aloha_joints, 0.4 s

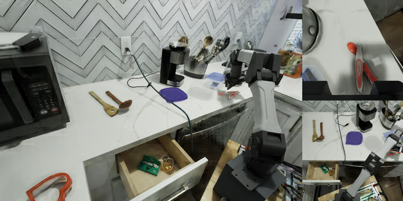R joints -41 145 136 -58 19 73, 423 -387 54, 8 -49 -87, -87 39 -29, 23. Camera -73 503 474, 72 -44 -53, -49 -87 5
[-0.716, 2.523, 2.376, -1.012, 0.323, 1.267, 0.30]

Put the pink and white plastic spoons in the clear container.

[-0.720, 2.519, 2.368, -0.988, 0.322, 1.273, 0.31]
